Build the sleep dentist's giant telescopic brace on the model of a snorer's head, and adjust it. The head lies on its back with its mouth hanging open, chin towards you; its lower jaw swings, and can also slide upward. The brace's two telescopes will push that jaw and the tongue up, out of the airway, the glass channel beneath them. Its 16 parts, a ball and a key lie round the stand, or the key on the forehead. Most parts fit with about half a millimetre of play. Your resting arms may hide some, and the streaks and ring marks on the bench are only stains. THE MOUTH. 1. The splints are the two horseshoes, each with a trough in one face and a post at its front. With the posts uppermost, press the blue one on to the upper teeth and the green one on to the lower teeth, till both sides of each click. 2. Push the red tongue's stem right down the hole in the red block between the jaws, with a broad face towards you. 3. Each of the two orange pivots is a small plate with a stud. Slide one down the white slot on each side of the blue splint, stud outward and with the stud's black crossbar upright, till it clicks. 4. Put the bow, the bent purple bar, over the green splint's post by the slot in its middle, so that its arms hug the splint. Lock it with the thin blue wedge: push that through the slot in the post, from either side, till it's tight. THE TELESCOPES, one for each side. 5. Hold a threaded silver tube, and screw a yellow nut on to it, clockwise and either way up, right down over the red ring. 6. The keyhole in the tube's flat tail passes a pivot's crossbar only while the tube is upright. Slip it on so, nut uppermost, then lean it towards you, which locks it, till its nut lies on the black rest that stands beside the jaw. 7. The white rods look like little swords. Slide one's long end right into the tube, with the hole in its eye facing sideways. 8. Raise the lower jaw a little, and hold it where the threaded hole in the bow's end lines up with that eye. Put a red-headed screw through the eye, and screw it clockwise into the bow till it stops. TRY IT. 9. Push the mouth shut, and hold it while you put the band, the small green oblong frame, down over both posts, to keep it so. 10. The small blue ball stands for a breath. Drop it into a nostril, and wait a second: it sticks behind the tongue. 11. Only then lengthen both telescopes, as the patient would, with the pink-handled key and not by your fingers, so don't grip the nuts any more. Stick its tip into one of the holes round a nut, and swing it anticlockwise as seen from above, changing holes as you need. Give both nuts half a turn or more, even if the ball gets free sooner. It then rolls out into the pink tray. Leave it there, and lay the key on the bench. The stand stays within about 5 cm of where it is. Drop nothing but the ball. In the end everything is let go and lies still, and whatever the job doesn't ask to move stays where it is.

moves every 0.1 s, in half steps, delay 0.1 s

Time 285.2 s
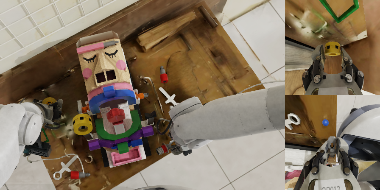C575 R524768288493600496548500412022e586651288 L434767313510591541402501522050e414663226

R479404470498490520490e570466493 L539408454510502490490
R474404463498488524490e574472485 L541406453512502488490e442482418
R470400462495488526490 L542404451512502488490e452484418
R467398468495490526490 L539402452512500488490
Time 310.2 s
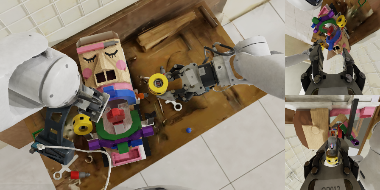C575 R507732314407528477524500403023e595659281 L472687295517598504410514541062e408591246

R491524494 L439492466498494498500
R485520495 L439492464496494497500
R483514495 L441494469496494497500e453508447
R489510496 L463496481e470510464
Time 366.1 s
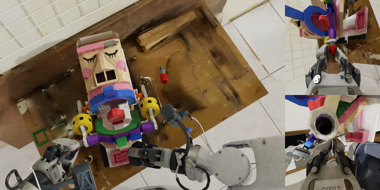C575 R490729277409537519537593494000e612659269 L462722281544553572518574435023e386631211

hold
hold
hold
L500500500500500500520
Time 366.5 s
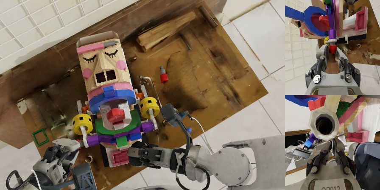C575 R490729277409537519537593494000e612659269 L462722281544552573518574436023e386631211

L500500500500500500520
L500500500500500500515
hold
hold
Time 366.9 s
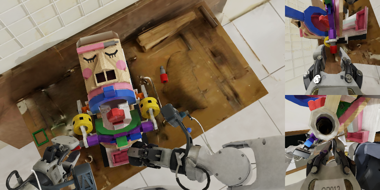C575 R490729277409537519537593494000e612659269 L462722281544552573518574436041e386631211

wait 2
L487496492496502497500
L478492486495502495500
L470492488494498497500
L477492490494498497500
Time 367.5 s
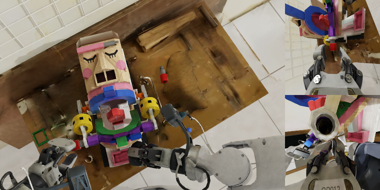C575 R490729277409537519537593494000e612659269 L460721279547553571519572434041e385629209

L485494493
L490498498488502488500
L496500499478502478500
L488498510478500476500
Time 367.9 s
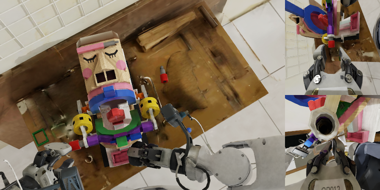C575 R490729277409537519537593494000e612659269 L459721277551555566523565427041e384627206

L492496513478502476500
L490498510478502478500
L492496513478502478500
L494498511478502476500
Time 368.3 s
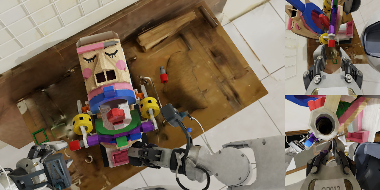C575 R490729277409537519537593494000e612659269 L458721277563556555532545417041e383625207

L494496511478502476500
L494498509476502475500
L494498511476502475500e506516511
L494500511478502476500e508520514
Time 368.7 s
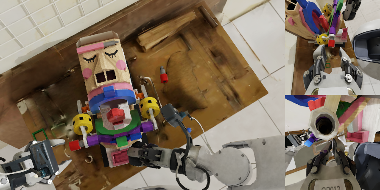C575 R490729277409537519537593494000e612659269 L458721278575551542537520409041e385627210

L494500509476502475500
L497502508476502477500
L494500509476502475500
L495500507476502475500
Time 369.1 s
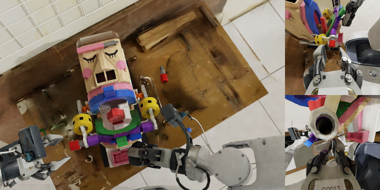C575 R490729277409537519537593494000e612659269 L458721278584544533537500407041e387630214

L494504509476502477500
L497504508476502475500
L497504506476502475500
L495506503474502477500
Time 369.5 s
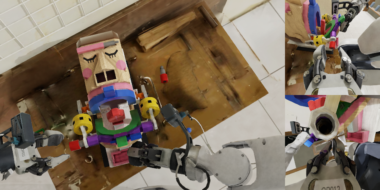C575 R490729277409537519537593494000e612659269 L458720279592532524532477408041e391636221

L495504503474502477500
L495504505474500475500
L495506503474502475500
L496508501486502487500
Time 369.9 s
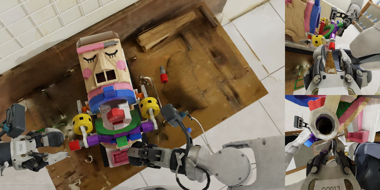C575 R490729277409537519537593494000e612659269 L457720280597517518524454414041e396642226

L496512499
L496502501
hold
hold
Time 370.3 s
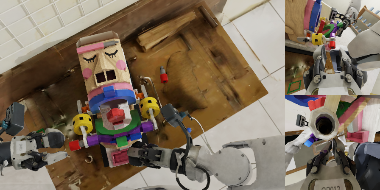C575 R490729277409537519537593494000e612659269 L457721280598515516522450416041e401646229

hold
L508504501502498490500
L514510501504496480500
L513516496503496484500
L510512500501498494500
L511502506
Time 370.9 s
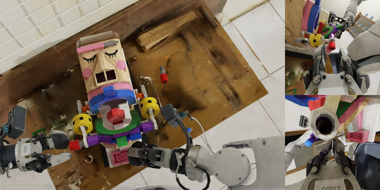C575 R490729277409537519537593494000e612659269 L459722280598505518518450415041e404651230

L515498507
L515496505
L515496507501498496500
L513496506
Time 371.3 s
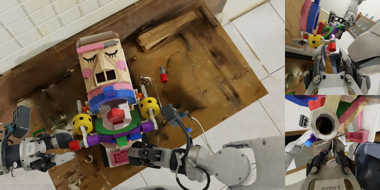C575 R490729277409537519537593494000e612659269 L462722280598505518518450415041e405652230

L508500503
hold
hold
hold
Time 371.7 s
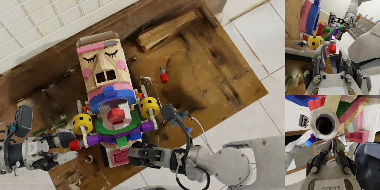C575 R490729277409537519537593494000e612659269 L463723281598504519518450415041e406652230

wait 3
L500498500500500500478
L500498500500500500478
L500498502502500500485
L497500504502500500494
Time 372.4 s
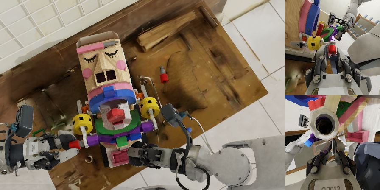C575 R490729277409537519537593494000e612659269 L464723281598504519518450415025e406652230

L498500502500500500495
L498500502500500500495
L498500500500500500504
hold
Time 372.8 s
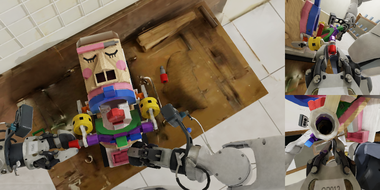C575 R490729277409537519537593494000e612659269 L463723281598504519518451415025e405652230

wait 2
L500496502496504511500
L499492504493510525500
L499488506497508518500
L501488504
L502496502541500508500e491482502
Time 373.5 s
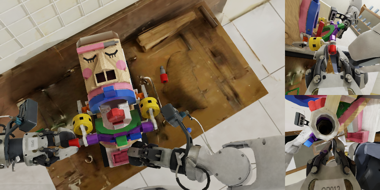C575 R490729278409537519537593494000e612659269 L463722281598515514520450416025e401646231

L502498502584500519500e480478488
L502494500598502522500
L502492500598502522500
L502494500598500520500
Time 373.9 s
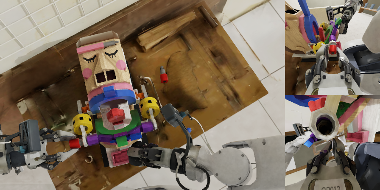C575 R490729278409537519537593494000e612659269 L464722282595518524521518404025e398643228

L502494500598500520500
L502496500596500522500
L502496500596500522500e498524469
L502498500598500522500e503530470
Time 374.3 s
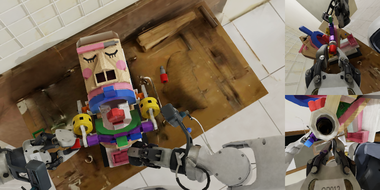C575 R490729278409537519537593494000e612659269 L464721282593513534513574434025e396645224

L502498502596500520500
L502498500555500512500
L502500500514500503500
hold
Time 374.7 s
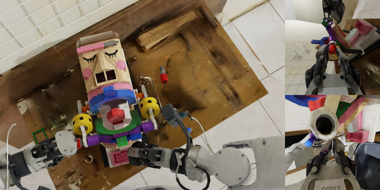C575 R490729277409537519537593494000e612659269 L464721281592505538503598480025e397649221

hold
L502500500500500500518
L502500500500500500518
L502500500500500500513
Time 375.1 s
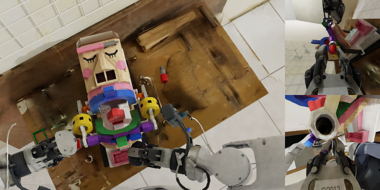C575 R490729277409537519537593494000e612659269 L464721281592505538503598480034e397649221

hold
hold
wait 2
L490500498
L484502497
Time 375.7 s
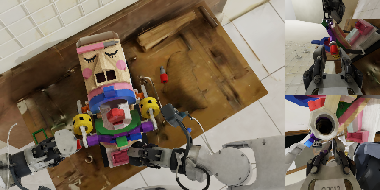C575 R490729277409537519537593494000e612659269 L464721281592505538503598480042e397649220

L480502498500498500500
L480502498e497512473
L480502496e497516471
L482500501500494498500
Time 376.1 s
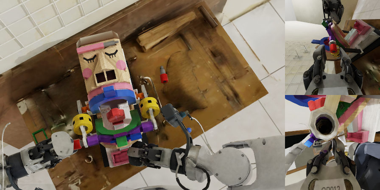C575 R490729277409537519537593494000e612659269 L462721280593505537503598480042e397650218

L490502500454496487500
L494502499406498479500
L496496497393500474500
L496494497395500475500
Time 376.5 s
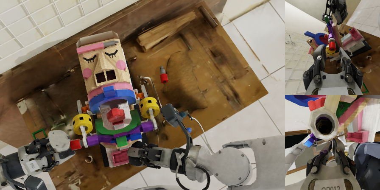C575 R490729277409537519537593494000e612659269 L461722280593511536514579440042e396649217

L497496495393500474500e499492508
L496496499393500474500e504498511
L497494506393498474500
L499494506393498476500
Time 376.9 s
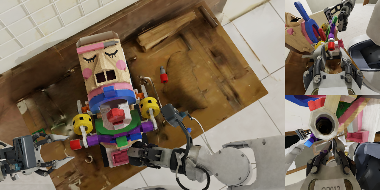C575 R490729277409537519537593494000e612659269 L461721280596517522523497403042e396647220

L497498504439500487500
L496502501486500497500
L496504499
hold
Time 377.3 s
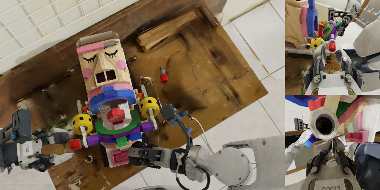C575 R490729277409537519537593494000e612659269 L461721280597517518522471407042e398648223

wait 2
L504502501501500496500
L510502502501502494500
L514506503501502492500
L512504502501502492500
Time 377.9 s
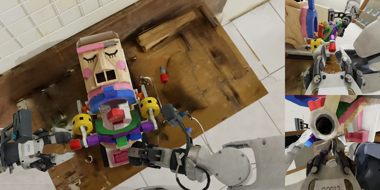C575 R490729277409537519537593494000e612659269 L462721281598513518521471406042e399649224

L512506502501502492500
L508504501e517506519
L502506500e508498514
L498504498
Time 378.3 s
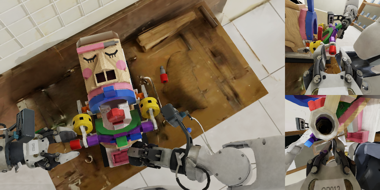C575 R490729277409537519537593494000e612659269 L464722281598508517519471406042e403652227

hold
hold
hold
L500498502500500500477
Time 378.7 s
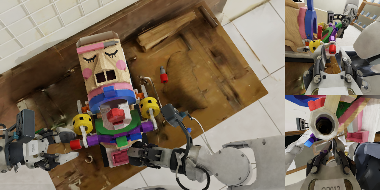C575 R490729277409537519537593494000e612659269 L463722281598509517519471406042e403651227

L500498502500500500477
L500500500500500500485
hold
hold
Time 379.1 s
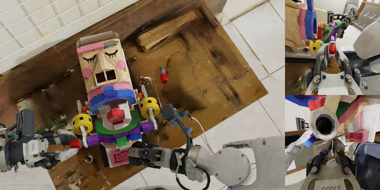C575 R490729277409537519537593494000e612659269 L464722281598509517519471406024e402651227

hold
L498496500498498510506
L498494500494498519500
L500492500497500514500
L502492500
L502496502541500508500
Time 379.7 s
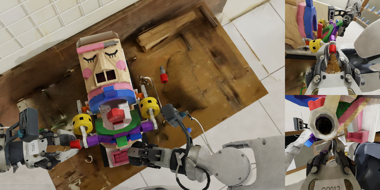C575 R490729277409537519537593494000e612659269 L464722281597518517522471407024e398646225

L501496504580500519500e482488478
L502494500590500521500e479490470
L502494498592500521500
L502494500592500521500
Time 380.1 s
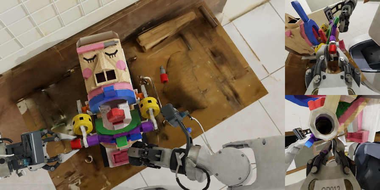C575 R490729277409537519537593494000e612659269 L464722281594519527521527406024e395645221

L502496498590500521500
L502496498590500521500
L502498498591500523500
L502498498591500523500
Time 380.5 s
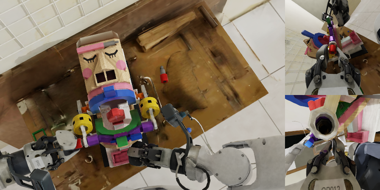C575 R490729277409537519537593494000e612659269 L464721281591511539509588454024e395648216

L502500498589502523500e516536481
L502502500551500511500e513530482
L499500504512496500500
hold
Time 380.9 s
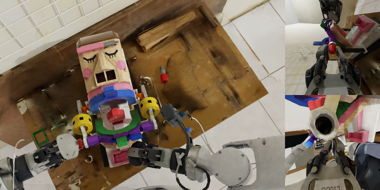C575 R490729277409537519537593494000e612659269 L465722280591504541500600491024e396652214

hold
hold
hold
L500498502500500500514
L500498502500500500512
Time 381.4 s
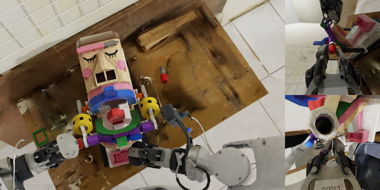C575 R490729277409537519537593494000e612659269 L465721281591504542500600491025e397652214

L498500502500500500509
hold
hold
hold
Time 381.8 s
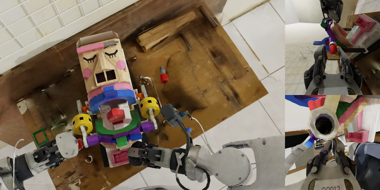C575 R490729277409537519537593494000e612659269 L465721281591504542500600491036e396652214

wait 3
L500500500459500488500
L500500500417500479500e490490490
L501496496403502474500e487486492
L498492500405498474500
L500496500405500476500
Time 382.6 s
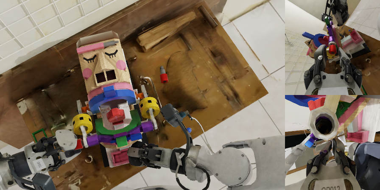C575 R490729277409537519537593494000e612659269 L465722281592513537514577437036e395650213

L500498500405500476500
L500500498405500476500
L501502496403500476500
L500502498403500476500
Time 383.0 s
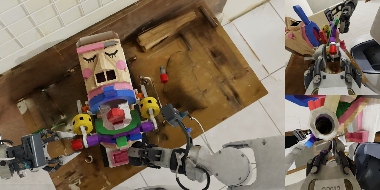C575 R490729277409537519537593494000e612659269 L464721281595518526524513404036e395648217

L500504498405502476500e526516533
L500504500445502488500
L498506502486500499500
hold
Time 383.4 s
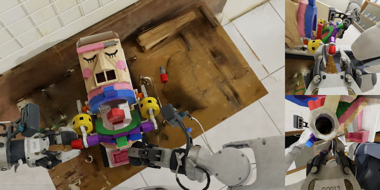C575 R490729277409537519537593494000e612659269 L465722281597516516521461410036e399650222

hold
hold
L498502500500500500486
L498504502500500500486
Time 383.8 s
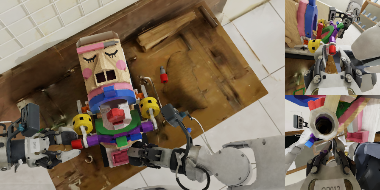C575 R490729277409537519537593494000e612659269 L464722281597517516522461411034e399650222

L498504500500500500491
L502504498e502496511
Le502496511
L500502498
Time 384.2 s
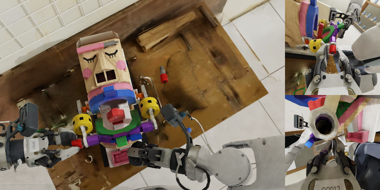C575 R490729277409537519537593494000e612659269 L464722282597516517522461411025e399650223

L500502498
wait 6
L502498498
L502496498
L502496498543500510500
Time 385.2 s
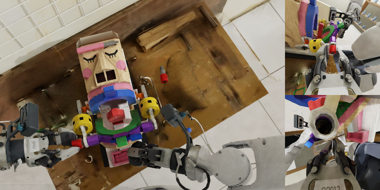C575 R490729277409537519537593494000e612659269 L464722282597517516522461411025e398649223

L502498500584500519500e478486476
L502496500598500522500e479490470
L502496498597500524500
L502494498597500524500
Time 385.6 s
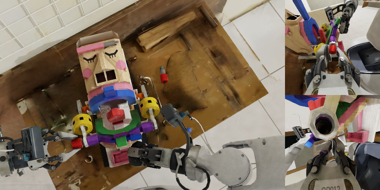C575 R490729277409537519537593494000e612659269 L464722282595519526523520405024e396648219

L502494498596500522500
L502494498596500522500
L500498498595500524500
L500498498595500524500
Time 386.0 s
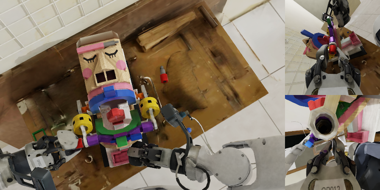C575 R490729277409537519537593494000e612659269 L465721281592512537512582444024e395649214

L502498500597500524500e520538479
L502500500555498512500e514530480
L497498506513496498500
L497498504
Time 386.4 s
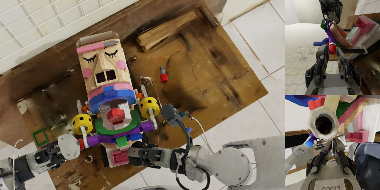C575 R490729277409537519537593494000e612659269 L465722280591503541501600491024e397654211

L499498504
L499498504
L499498504
L499498504
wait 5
